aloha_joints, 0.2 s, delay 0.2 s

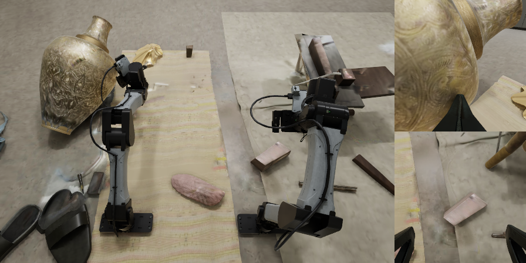R joints -13 76 97 -84 -6 -11, 271 -312 309, 47 -1 -88, -2 -100 0, 98. L joints -2 144 112 24 -50 -7, 657 376 174, 66 75 -9, 75 -66 2, 0. Camera -139 -10 950, 51 1 -86, 1 -100 0
[-0.032, 2.516, 1.960, 0.412, -0.876, -0.126, 0.00, -0.226, 1.325, 1.700, -1.462, -0.098, -0.184, 1.00]

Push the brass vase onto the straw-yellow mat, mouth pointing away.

[-0.018, 2.529, 1.952, 0.411, -0.901, -0.119, 0.00, -0.226, 1.325, 1.700, -1.462, -0.098, -0.184, 1.00]
